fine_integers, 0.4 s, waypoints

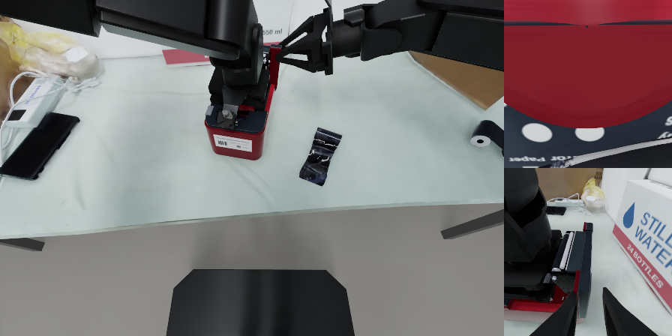R 624 -32 145, 17 92 -35, 99 -16 6, 25. L 562 47 50, 9 -2 -100, 20 98 0, 59. Base. Camera 216 24 408, 50 1 -87, 0 -100 0
62393,-3213,14543,-15869,-14103,-11660,2477,56239,4683,4995,3096,30320,-178,5887,0,0,0

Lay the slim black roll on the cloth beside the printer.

62395,-3215,14521,-15891,-14100,-11653,2404,56252,4704,4739,3064,30321,-185,4611,0,0,-3
